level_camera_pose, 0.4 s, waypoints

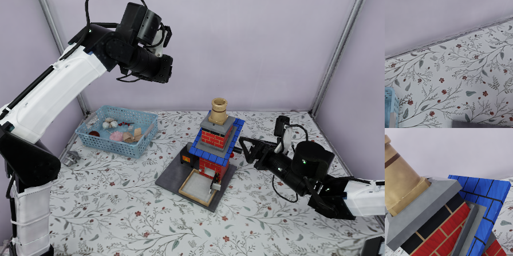R 162 446 470, -52 6 85, 75 52 42, 61. L -80 294 600, 31 59 74, 92 1 -39, 19. Camera 678, 0 64 77, 100 1 0
R540612368448506585575552542061 L480574400531559574592501461019

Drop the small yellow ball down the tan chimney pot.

R540612368448506585575552542062 L492569399529547584595499468012
